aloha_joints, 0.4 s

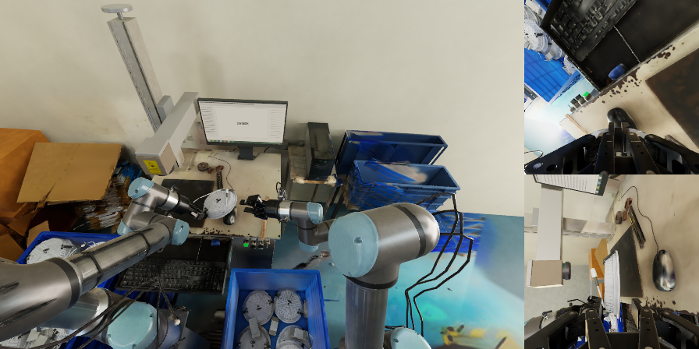R joints 109 -61 122 -210 -38 244, 447 130 191, 24 91 -33, -8 -32 -94, 46. L joints 78 -95 138 -154 -117 21, 421 311 137, 22 -50 -84, 64 72 -26, 13. Camera -64 26 952, 68 4 -73, 8 -100 1
[1.367, -1.658, 2.409, -2.685, -2.035, 0.362, 0.15, 1.900, -1.057, 2.130, -3.662, -0.668, 4.259, 0.52]

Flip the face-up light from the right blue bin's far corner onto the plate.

[1.437, -1.588, 2.404, -2.784, -1.718, 0.112, 0.00, 1.751, -1.309, 2.282, -3.434, -0.549, 4.107, 0.51]
